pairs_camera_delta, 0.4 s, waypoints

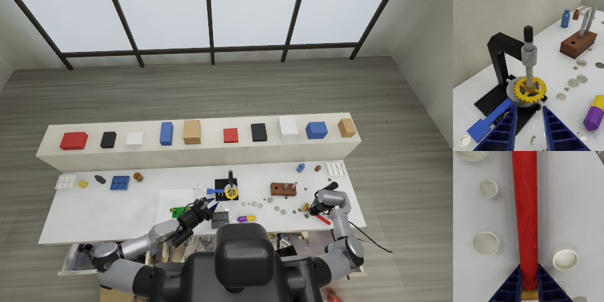R 501 355 1290, 0 49 87, -61 69 -38, 17. L -59 269 1146, 67 -38 64, 69 63 -35, 30. Camera 1317, 0 -49 -87

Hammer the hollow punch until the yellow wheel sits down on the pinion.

R: position x=+1 y=+0 z=+0 rotation rx=+0.0 ry=+0.0 rz=-0.1 grip=+17 | L: position x=+0 y=+0 z=+0 rotation rx=+0.1 ry=+0.0 rz=+0.0
